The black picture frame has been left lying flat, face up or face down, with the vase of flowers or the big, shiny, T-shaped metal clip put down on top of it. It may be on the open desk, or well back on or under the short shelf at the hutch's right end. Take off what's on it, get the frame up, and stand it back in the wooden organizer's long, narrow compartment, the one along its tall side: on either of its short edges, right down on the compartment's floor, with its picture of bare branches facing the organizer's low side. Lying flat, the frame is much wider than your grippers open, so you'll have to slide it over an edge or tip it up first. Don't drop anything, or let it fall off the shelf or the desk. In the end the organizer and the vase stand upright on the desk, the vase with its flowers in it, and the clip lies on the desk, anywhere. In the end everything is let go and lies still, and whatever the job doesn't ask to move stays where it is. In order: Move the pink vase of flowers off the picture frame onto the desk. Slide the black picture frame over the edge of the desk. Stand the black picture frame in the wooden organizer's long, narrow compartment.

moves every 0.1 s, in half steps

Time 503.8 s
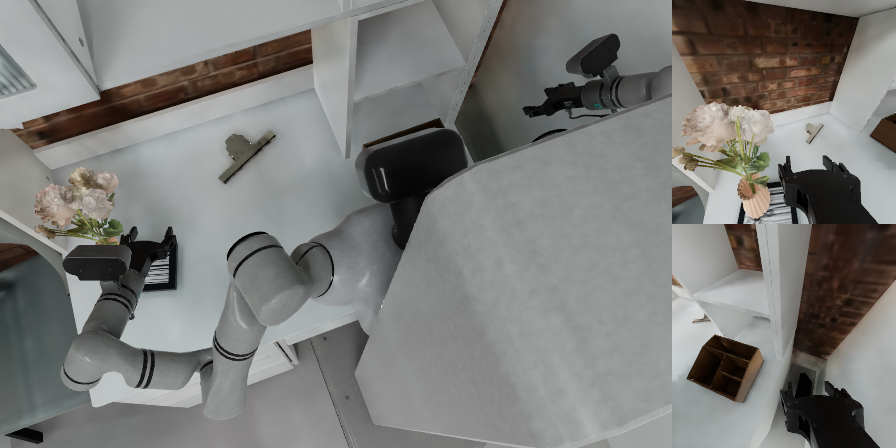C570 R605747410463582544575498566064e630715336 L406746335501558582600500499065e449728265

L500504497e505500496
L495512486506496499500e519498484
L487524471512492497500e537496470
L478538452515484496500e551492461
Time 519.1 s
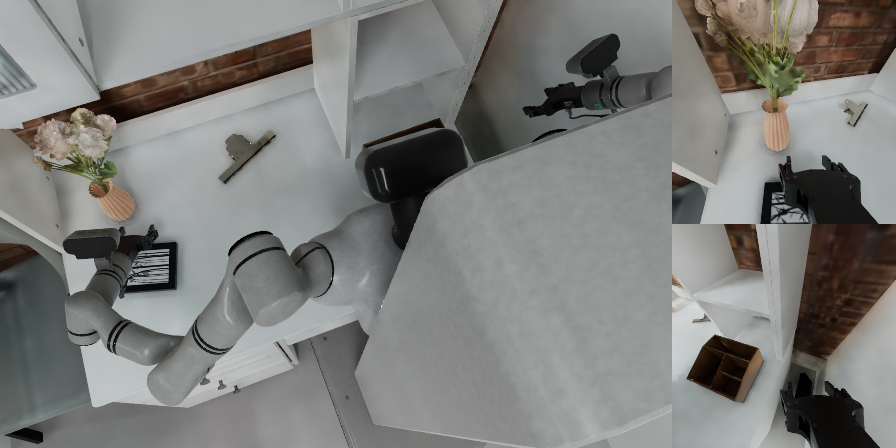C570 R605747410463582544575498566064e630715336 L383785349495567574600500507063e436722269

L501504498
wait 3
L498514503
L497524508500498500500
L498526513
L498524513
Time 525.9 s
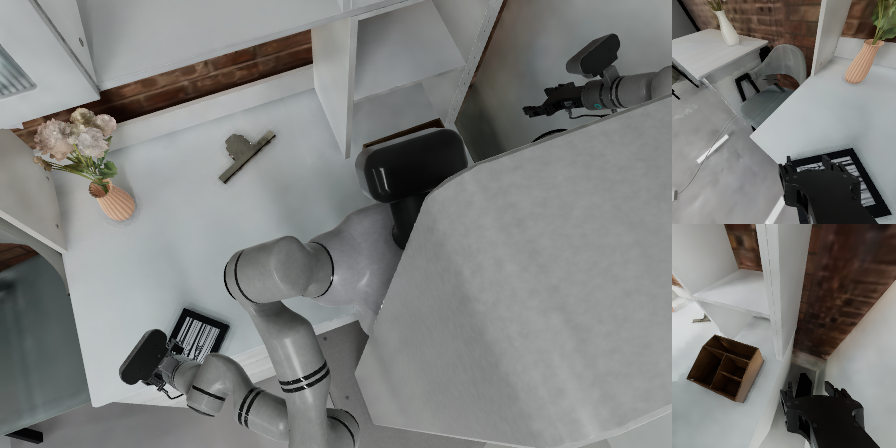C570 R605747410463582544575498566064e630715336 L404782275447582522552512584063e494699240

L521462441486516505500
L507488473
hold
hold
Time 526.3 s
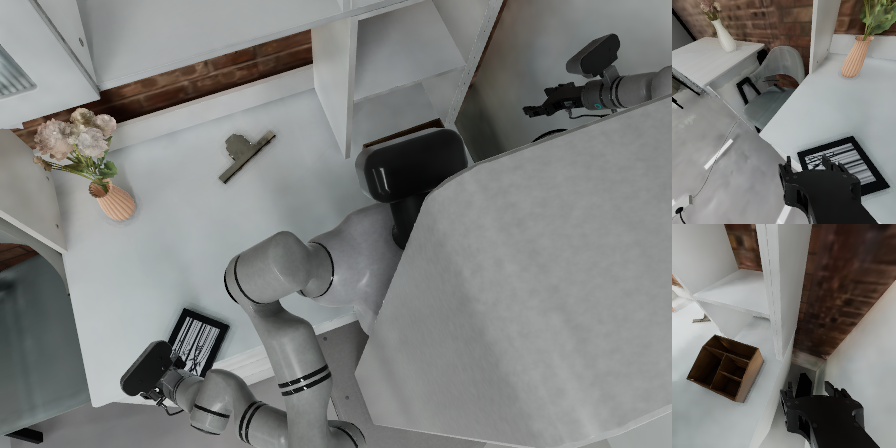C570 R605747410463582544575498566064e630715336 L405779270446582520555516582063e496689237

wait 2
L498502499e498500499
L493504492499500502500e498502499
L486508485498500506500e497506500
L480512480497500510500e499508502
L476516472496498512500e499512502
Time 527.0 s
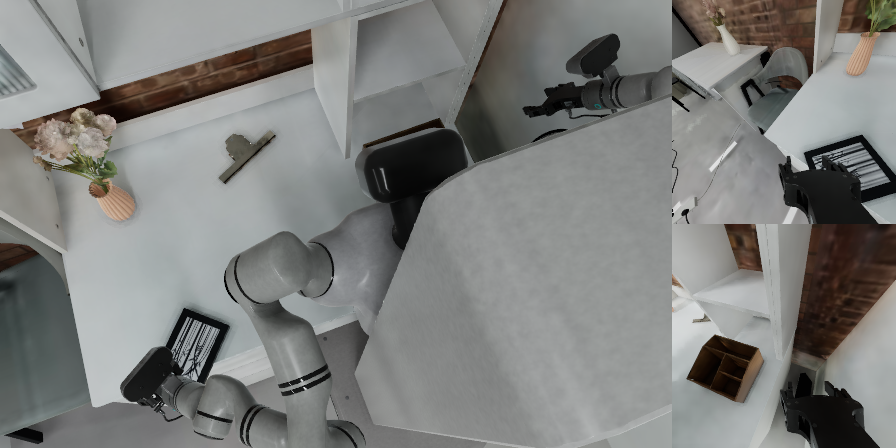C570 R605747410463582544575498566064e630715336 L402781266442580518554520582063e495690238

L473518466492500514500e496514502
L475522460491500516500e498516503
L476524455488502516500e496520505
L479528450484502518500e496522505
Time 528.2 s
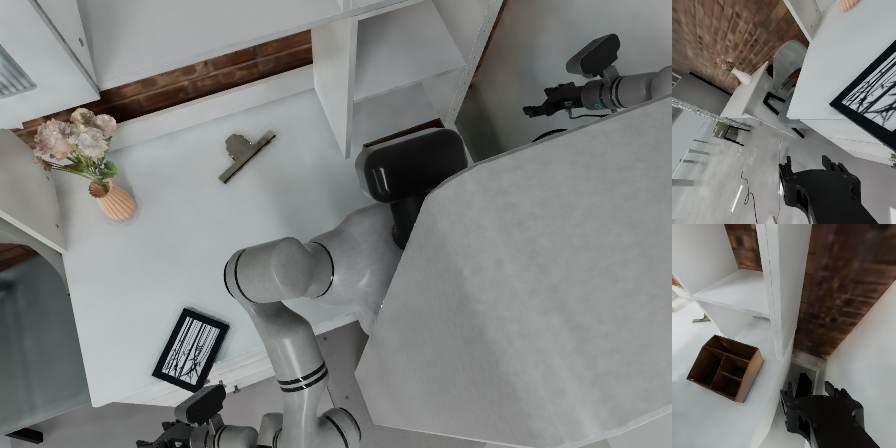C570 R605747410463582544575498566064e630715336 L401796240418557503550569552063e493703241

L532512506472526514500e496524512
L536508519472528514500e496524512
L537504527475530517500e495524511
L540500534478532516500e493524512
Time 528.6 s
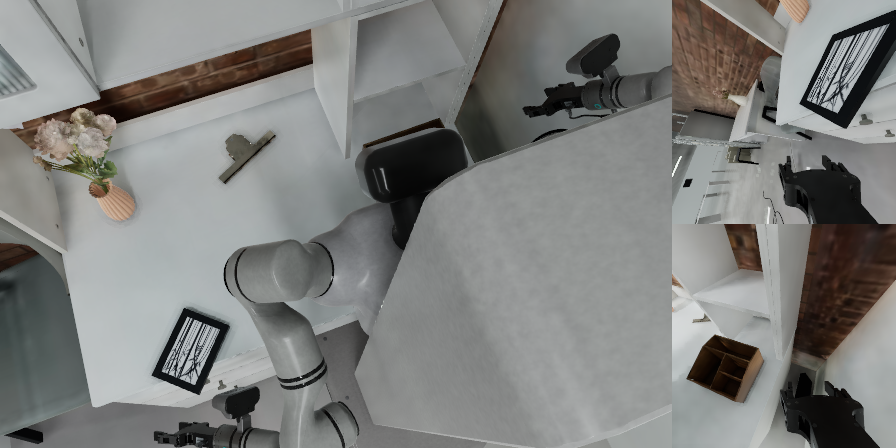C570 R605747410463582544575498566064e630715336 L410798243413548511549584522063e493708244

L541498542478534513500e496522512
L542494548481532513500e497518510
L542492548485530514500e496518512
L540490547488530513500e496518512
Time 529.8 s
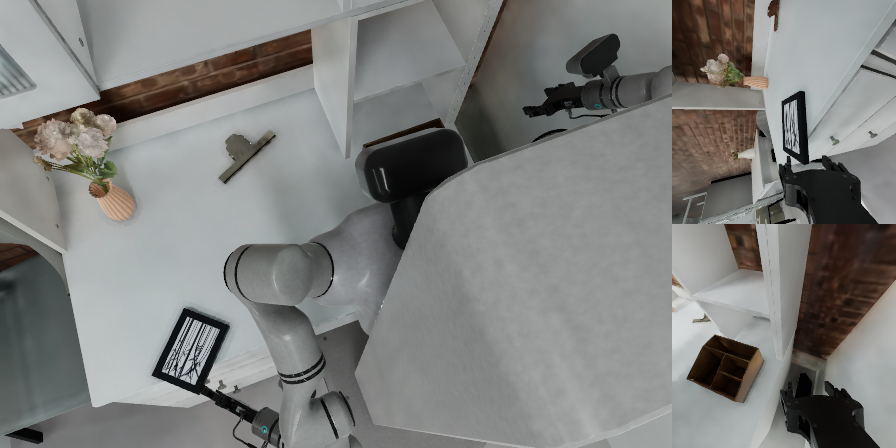C570 R605747410463582544575498566064e630715336 L428794262417538540535592484063e492714248

hold
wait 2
L489506505499500502496
L481512509
L477516511
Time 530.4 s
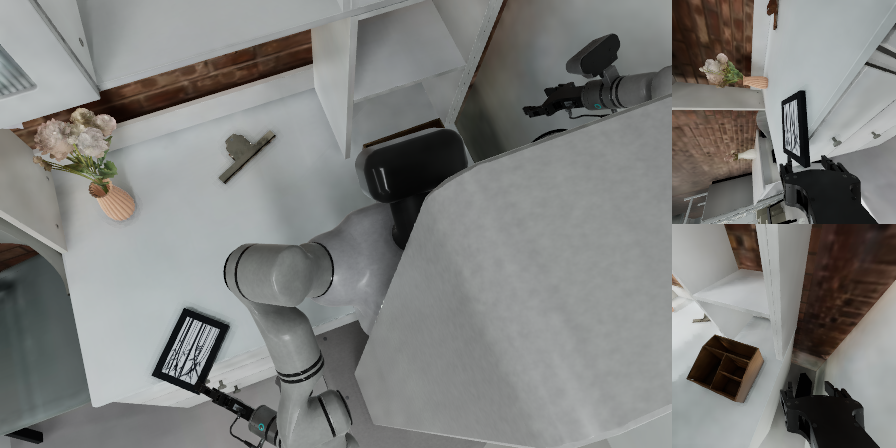C570 R605747410463582544575498566064e630715336 L426796264416538540534593484060e490716249

L477516508
L484512505
L482508507500500500495
L479506509500500500495
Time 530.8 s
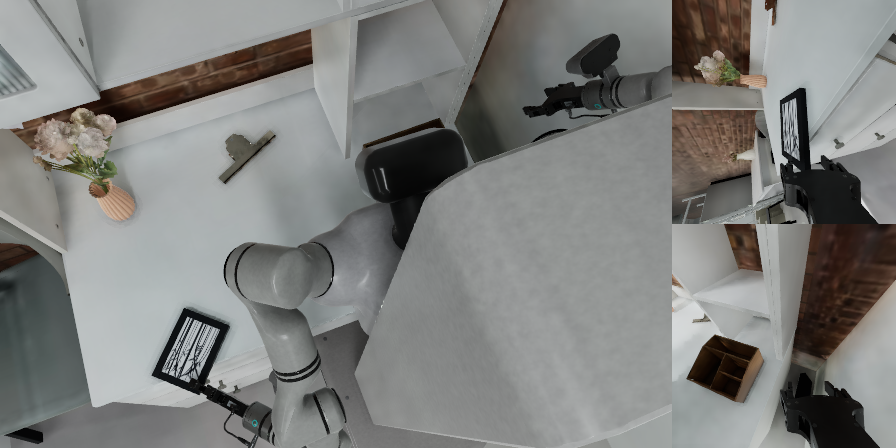C570 R605747410463582544575498566064e630715336 L423798265416538540534593484058e488718250

L481502506
L482500504500500500494
L478500506500500500494
L484500501499500502460
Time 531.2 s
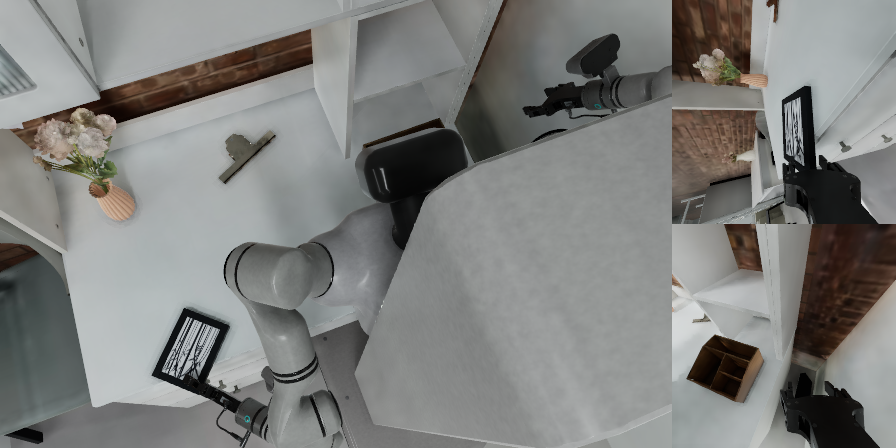C570 R605747410463582544575498566064e630715336 L419798267417538540534593484044e487717249

L494500498499500502460
L498498499500498500462e492496494
L501504498500498497478e493494492
L500506497497500498478
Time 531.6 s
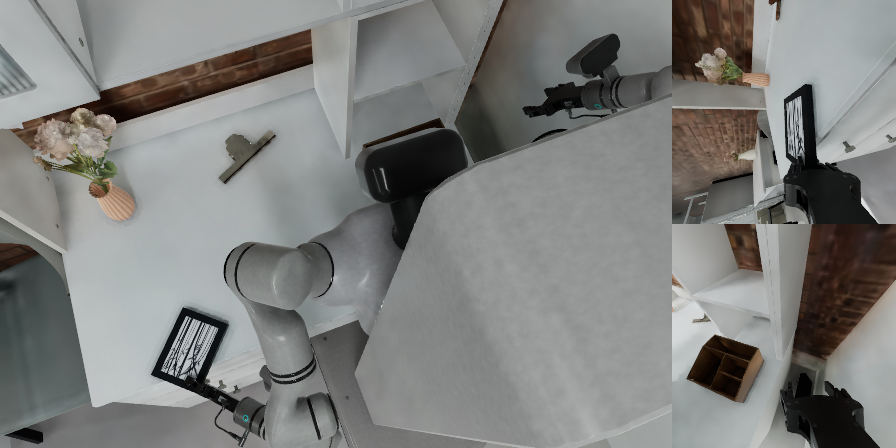C570 R605747410463582544575498566064e630715336 L418797268416536540533593485022e486717248

L502506497497500498479
L505490496
L508472493
L507444490497502498480
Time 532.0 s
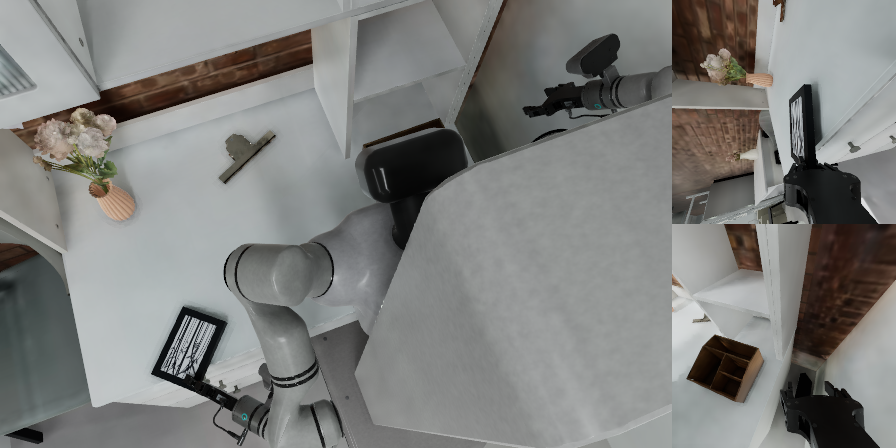C570 R605747410463582544575498566064e630715336 L418792268416536540533593485016e488710244

L508426489497502498483
L508410486497500498485
L505404489497500500487
L504444488497500500487
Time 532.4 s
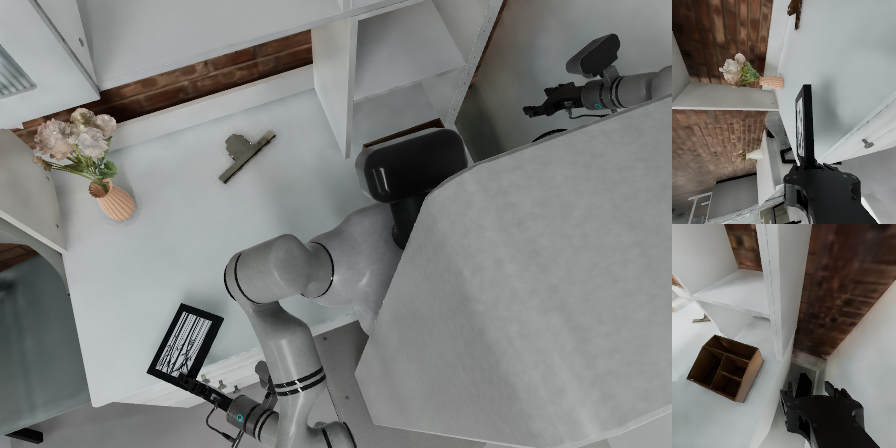C570 R605747410463582544575498566064e630715336 L419775267416537540534593485014e492694237

L503486490498500499487
hold
hold
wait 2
L498496516500504503490e496502499
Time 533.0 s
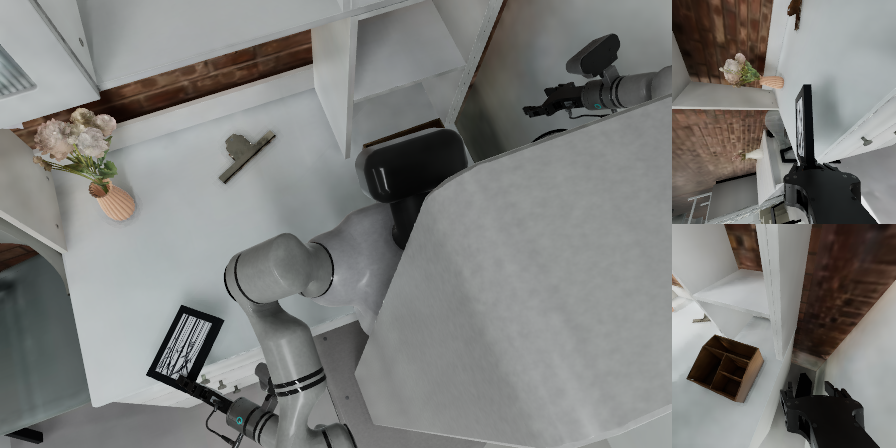C570 R605747410463582544575498566064e630715336 L419775267417538540534593484014e492692237

L495492558502516507490e482512497
L495482615507534515490e464524496
L502468667511550523490e445538497
L519448702516560532490e430548501
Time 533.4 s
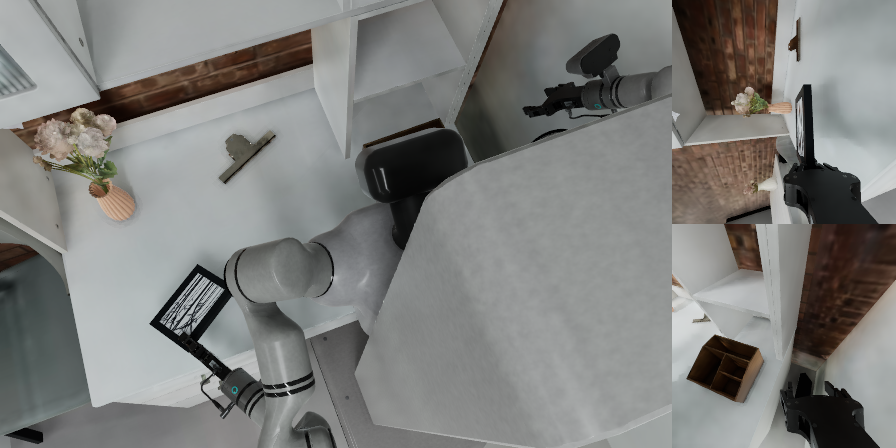C570 R605747410463582544575498566064e630715336 L420770293427525563517597481014e484698237

L542424717521566540490e417554509
L566402714526568546490e410554518
L591384695533568549490e406554528
L612374666538564550490e406552538
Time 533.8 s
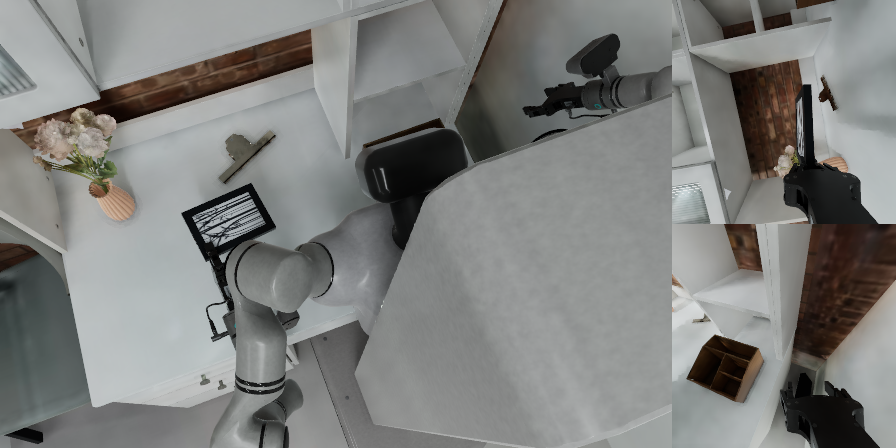C570 R605747410463582544575498566064e630715336 L436750334462490592478597501014e466708241

L625370628541558549490e408544544
L626374589543552546490e416538550
L616386555542544541490e426530550
L598406529538536533490e441522546
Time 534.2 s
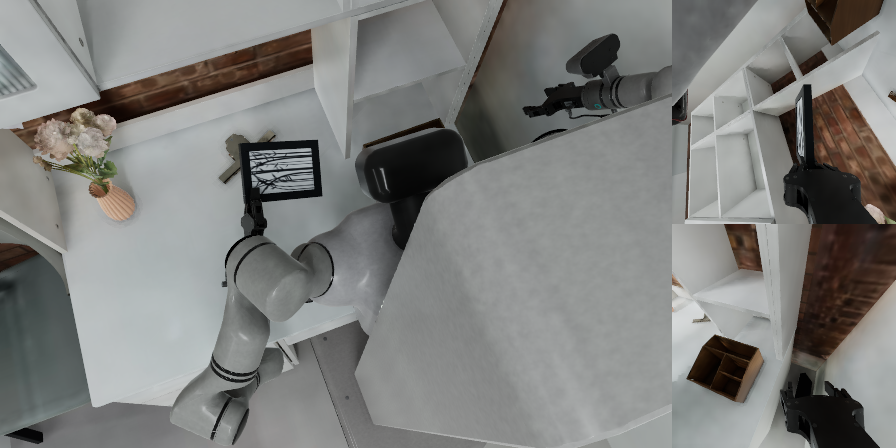C570 R605747410463582544575498566064e630715336 L458728350499461592456583535014e451715249

L573430511528526523490e457514535
L544460505518514513490e475506521
L517484500508506506490e490504510
L504496501
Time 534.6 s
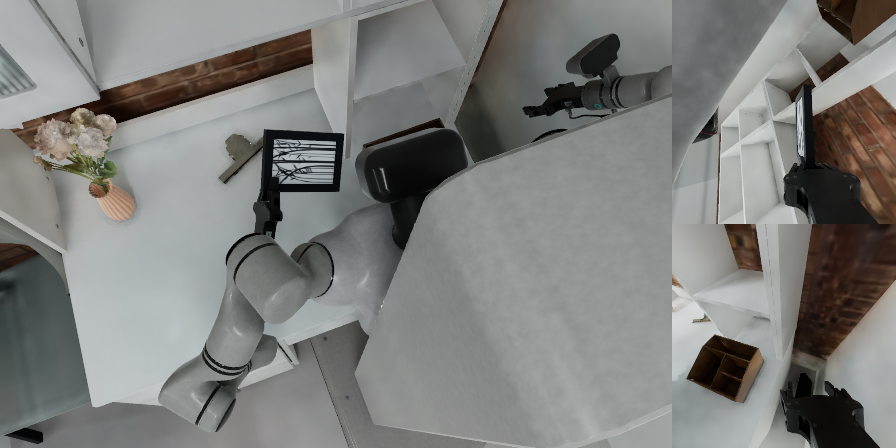C570 R605747410463582544575498566064e630715336 L468719352515449585453572551014e445717254

hold
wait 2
L505498504e497500500
L513502517499506504490e489502512
L524506532499512509490e475506524
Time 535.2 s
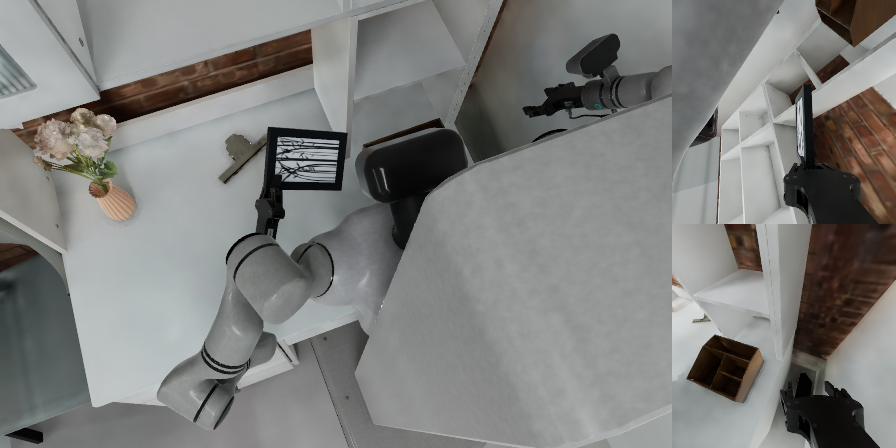C570 R605747410463582544575498566064e630715336 L470719354519450584452571553014e443718256

L539506545499518514490e465508538
L550506557499522519490e455510551
L564508564500526524490e447508566
L575510567502528528490e445506579
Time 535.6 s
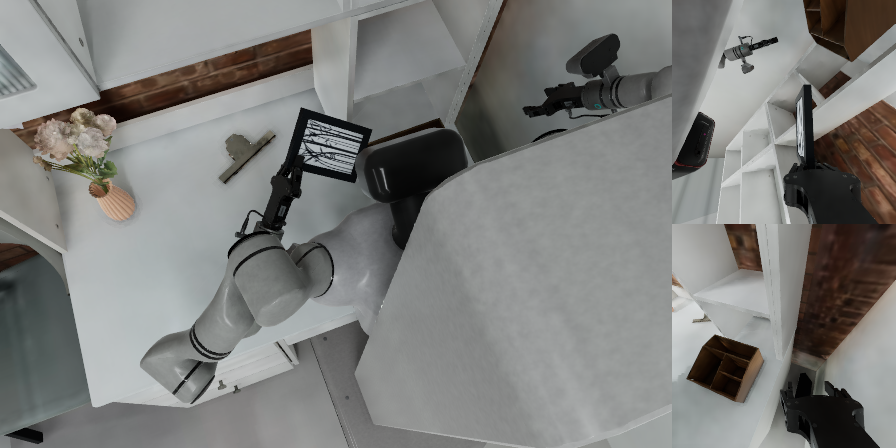C570 R605747410463582544575498566064e630715336 L481721366540455580451564560014e434719268

L584510568504530532490e446502592
L590508566503532537490e448494598
L596508562505530541490e451484605
L599510555510530544490e459476611
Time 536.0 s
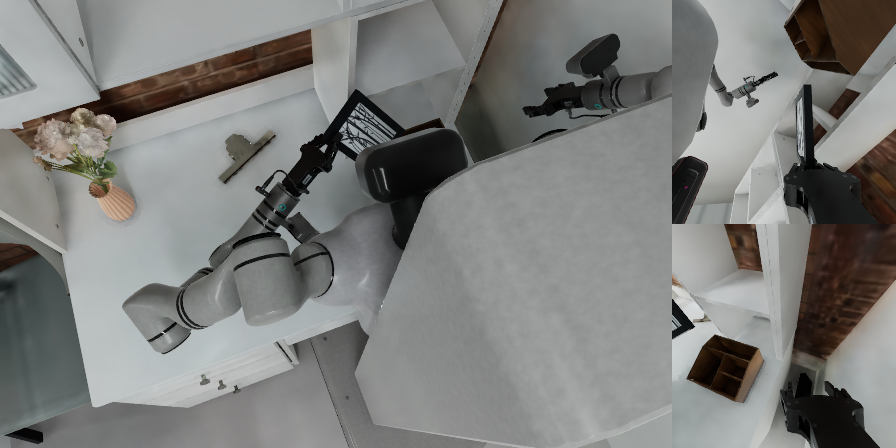C570 R605747410463582544575498566064e630715336 L500724379566468568450548572014e424717288

L596512548511528545490e467470612
L593510543515526548490e477462610
L584508537516524546490e485456605
L577508534518520543490e493452599
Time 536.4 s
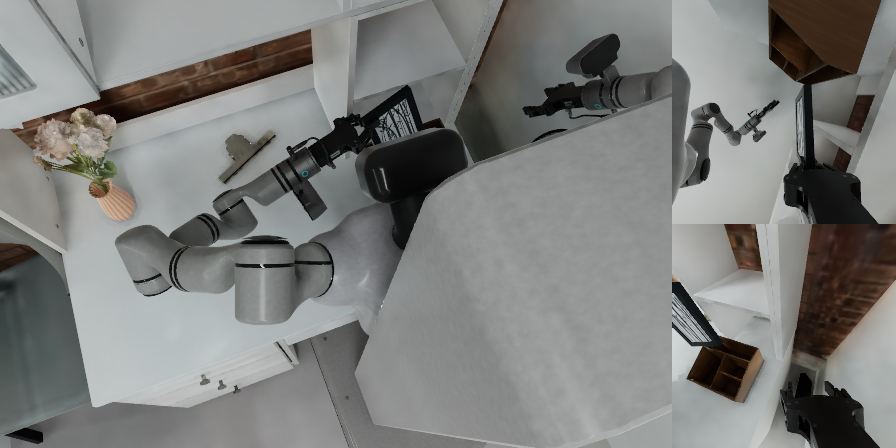C570 R605747410463582544575498566064e630715336 L518727387585488552452523584014e420710309

L568508530518518540490e500452589
L557504524517516537490e505452575
L546502521518512533490e507456562
L534500518516508526490e508462550
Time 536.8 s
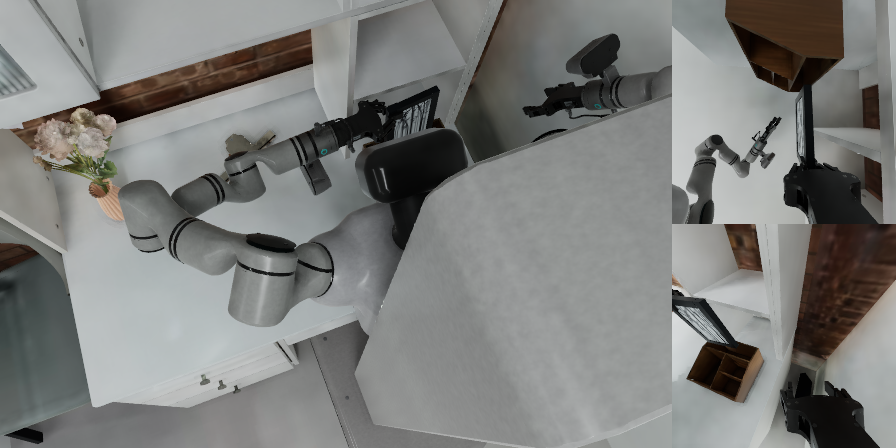C570 R605747410463582544575498566064e630715336 L529729392590504543457500590014e420701324

L526500512511506518490e507470535
L514500508506504512490e505482521
L505500504e501494508
hold
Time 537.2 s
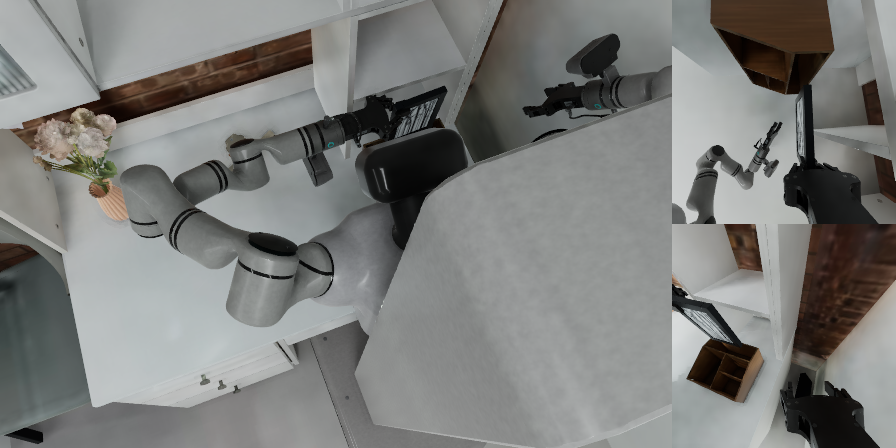C570 R605747410463582544575498566064e630715336 L531729394591509541460494591014e421698328

hold
hold
hold
L498512499
L500524497
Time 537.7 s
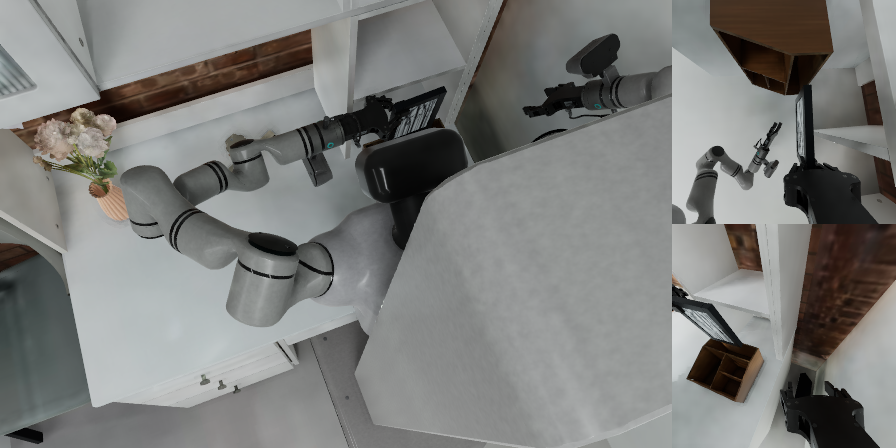C570 R605747410463582544575498566064e630715336 L531730394591509541460493591014e421699327

L501530496
L502528494
L501522496
L501524496
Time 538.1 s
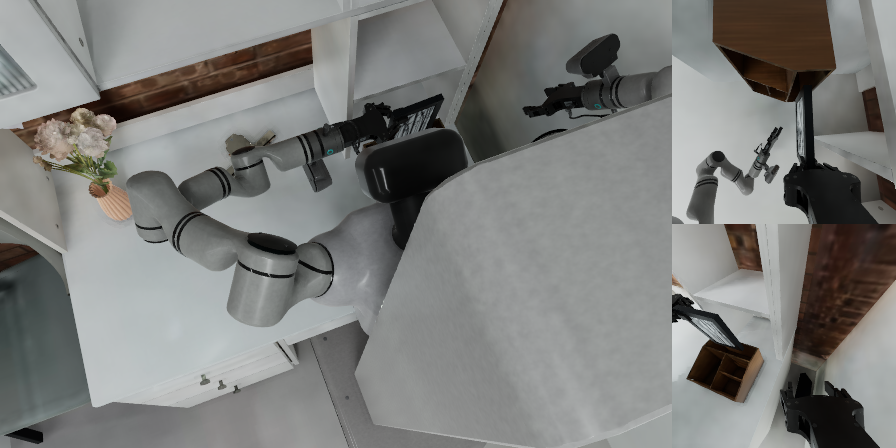C570 R605747410463582544575498566064e630715336 L531735393591509541459494591014e423702327

L502526497
L502530497
L502528497
L501530498
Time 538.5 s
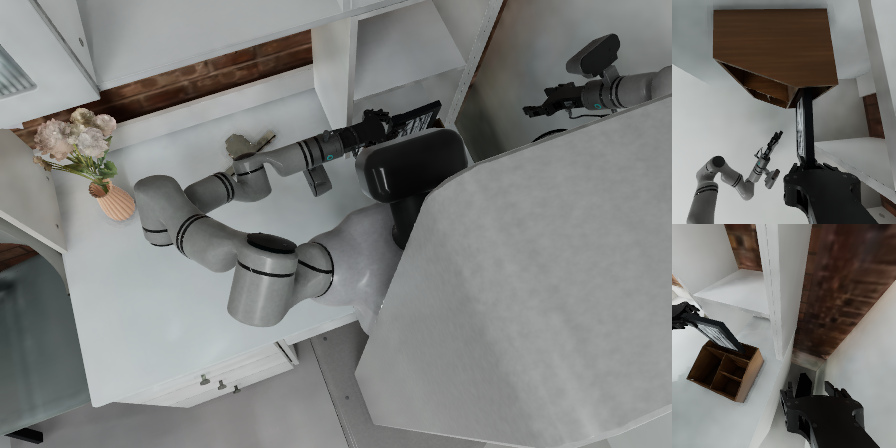C570 R605747410463582544575498566064e630715336 L531741393591509541459494591014e425706327

L502530497
L502528497
L503528500498500496490e515508511
L502528501e517508515
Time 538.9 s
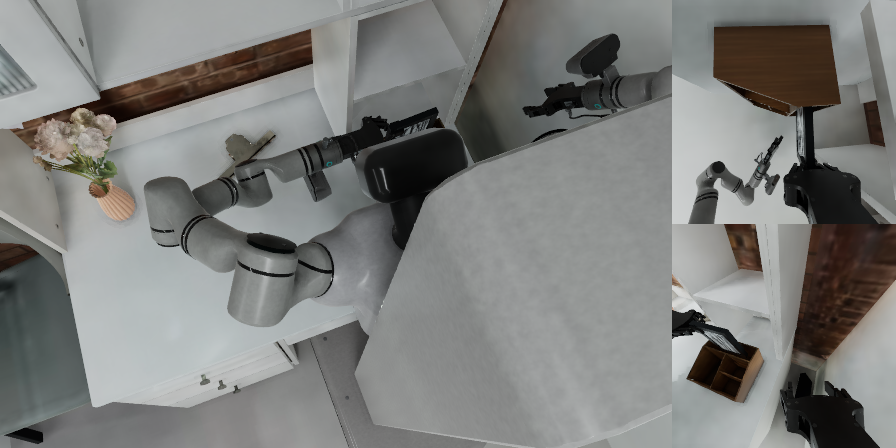C570 R605747410463582544575498566064e630715336 L530748393591509541459494591014e427708328

L502524504497502498490
L503524502497504498490
L503526502
L506526499497502498490
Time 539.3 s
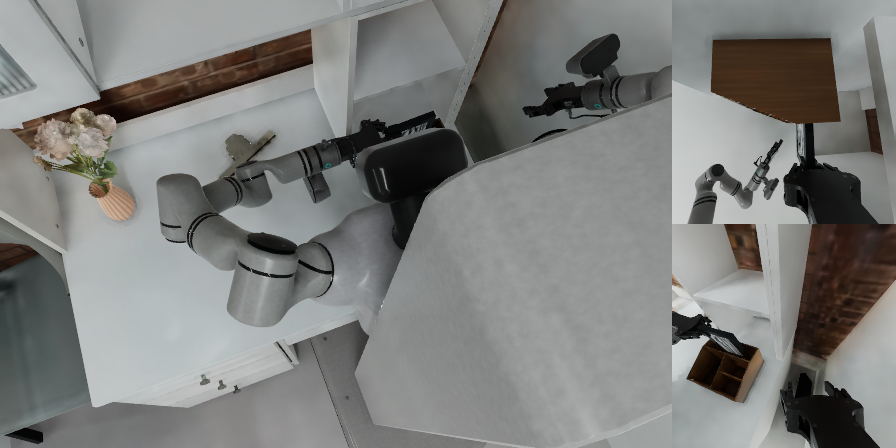C570 R605747410463582544575498566064e630715336 L530753394591509540460497592014e431711330

L503528500
L503520500498504499490
L503520500
L504522501497502498490
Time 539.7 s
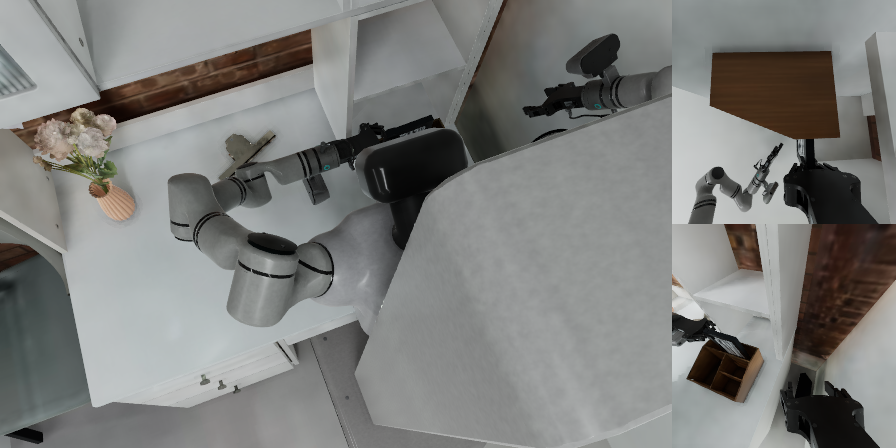C570 R605747410463582544575498566064e630715336 L529757395592509539461498592014e433713331

L506528499
L506526499
L504524498
L505522496
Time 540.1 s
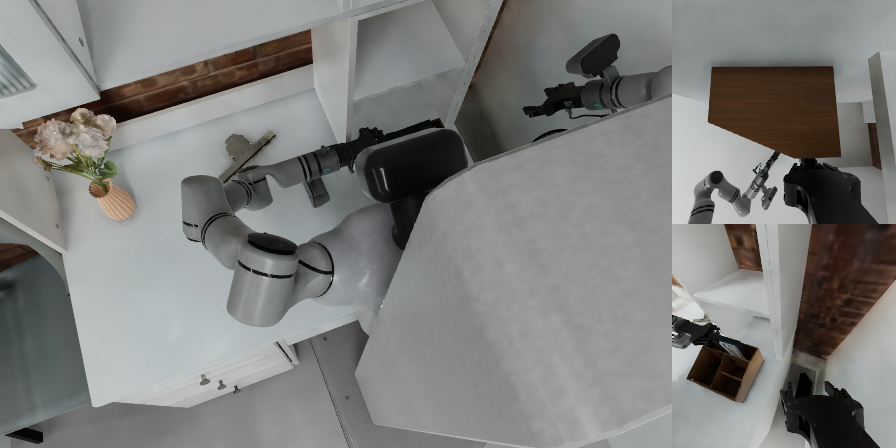C570 R605747410463582544575498566064e630715336 L529764395592509539461499592014e438716332

L505512496
L505502496
L502502497498502499523
L501502498498502499523
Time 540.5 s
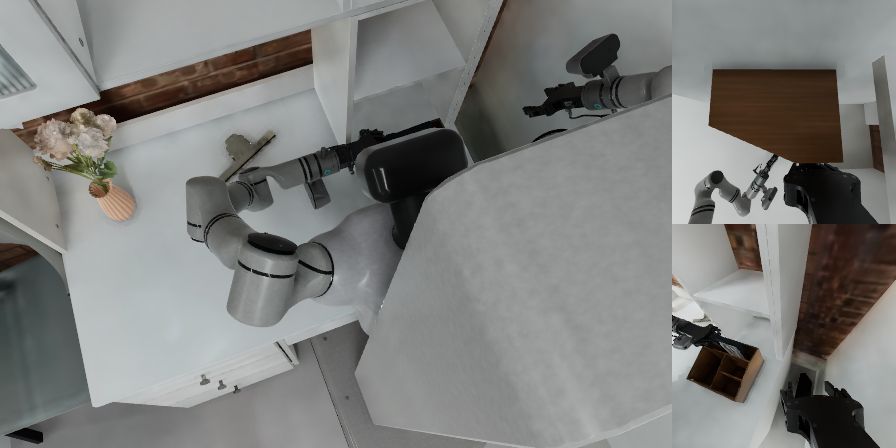C570 R605747410463582544575498566064e630715336 L530764395592508538462500592024e439717332

L502502497500502500518
L502502497
hold
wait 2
L501484498
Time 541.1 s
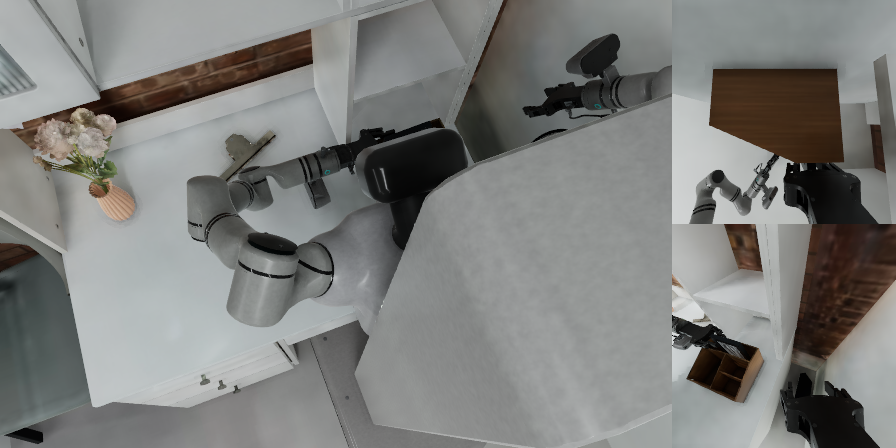C570 R605747410463582544575498566064e630715336 L530764394592508537463500593035e439717332

L501464498
L494454505502498501508
L492454507500498503508
L495452489499498502514
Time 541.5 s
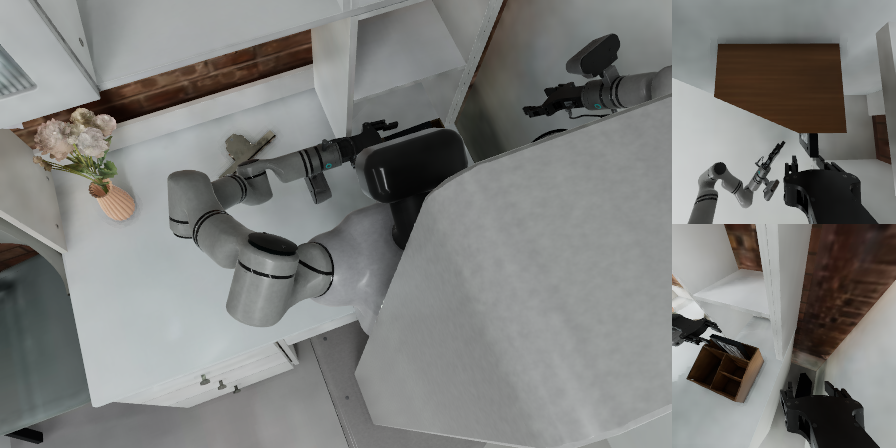C570 R605747410463582544575498566064e630715336 L531754393593508537463500593043e432711331

L497452473500498500510e456476473
L498454459502498501518
L499456450500498503514
L497476470499498502508
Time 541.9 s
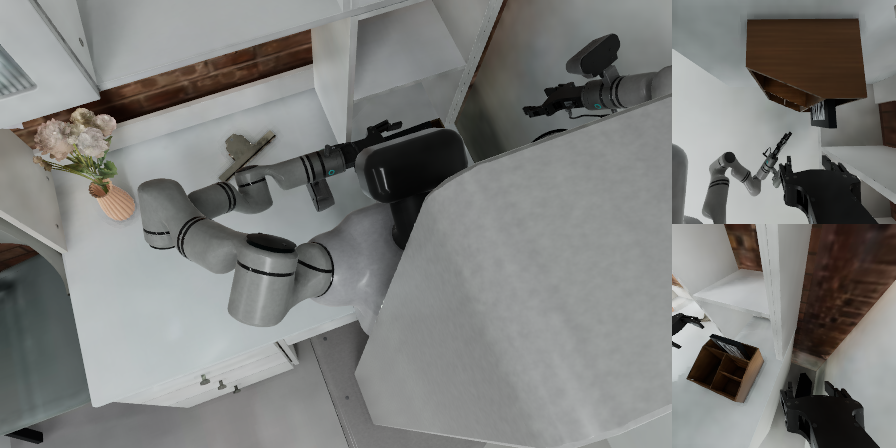C570 R605747410463582544575498566064e630715336 L532744384593508537463500593062e424707325

L492498497
L494504505
L498500503
L498500503
hold
L498502503
L498502503
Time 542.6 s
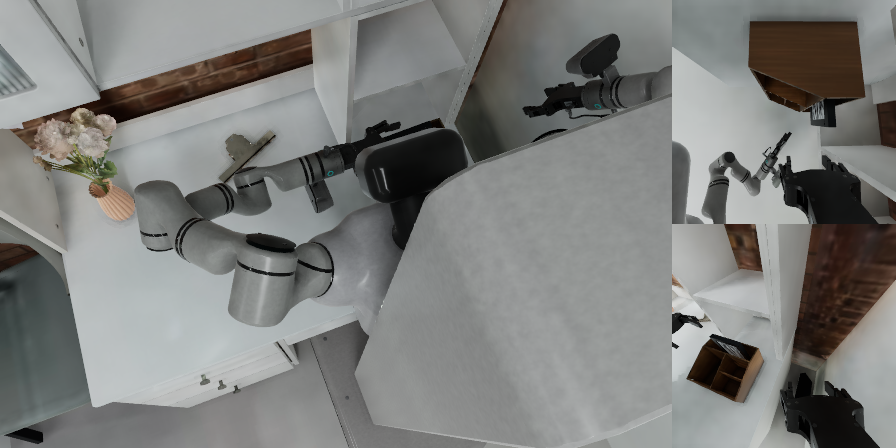C570 R605747410463582544575498566064e630715336 L532744384592509537462500593063e424706325

hold
hold
hold
hold
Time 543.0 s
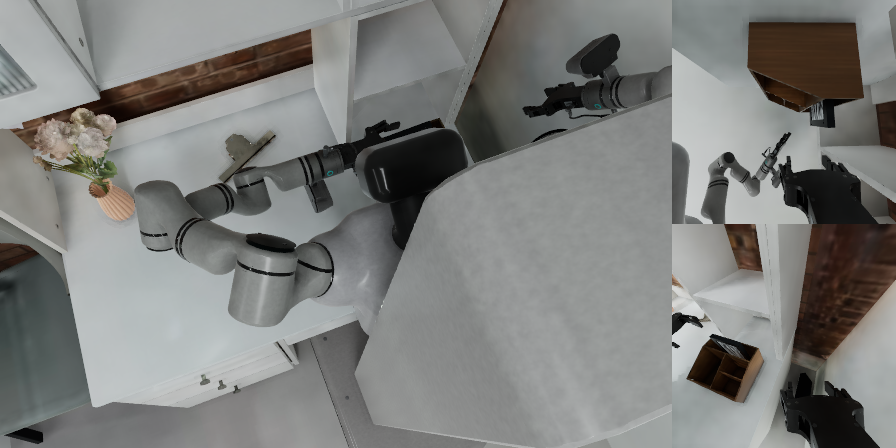C570 R605747410463582544575498566064e630715336 L532744385592509538462500593063e424706325

hold
hold
hold
hold
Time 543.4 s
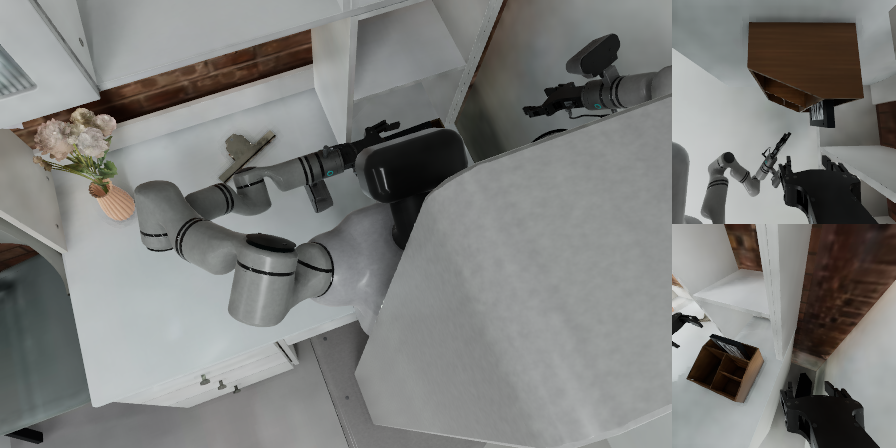C570 R605747410463582544575498566064e630715336 L532744385592509538462500593063e424706325

hold
hold
hold
hold
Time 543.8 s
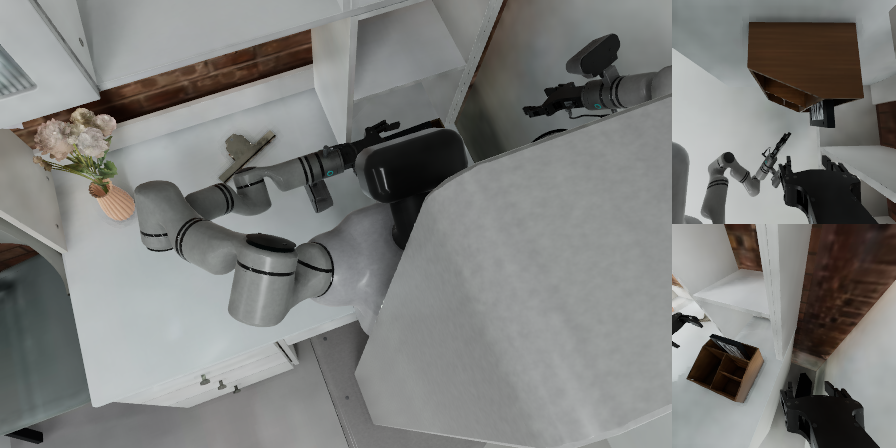C570 R605747410463582544575498566064e630715336 L532744385592509538462500593063e424706325

done
